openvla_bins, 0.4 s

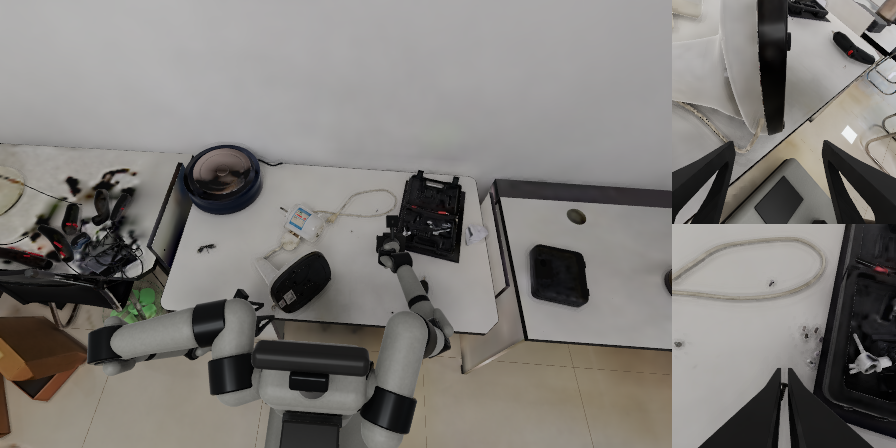R 193 43 1409, -2 -34 94, 100 -1 2, 5. L -226 283 1204, 78 -17 61, 62 41 -67, 67. Camera 1284, 2 -52 -85

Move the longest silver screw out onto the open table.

119 149 112 124 100 77 0 128 128 128 128 128 128 192
